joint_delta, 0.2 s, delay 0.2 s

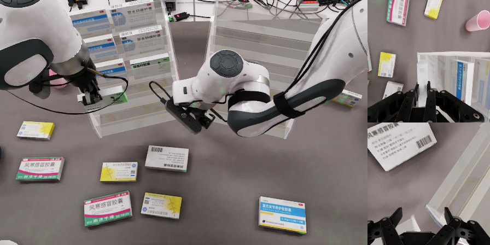R joints 16 44 33 -107 -55 158 -54, 451 16 54, 22 27 -94, 58 74 35, 88. L joints -38 -11 3 -143 13 140 -147, 414 261 232, 20 2 -98, 95 22 20, 19. Camera -23 2 799, 52 3 -86, 0 -100 -4

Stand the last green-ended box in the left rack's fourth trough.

R502514499508502499496501 L483640477665516457448499
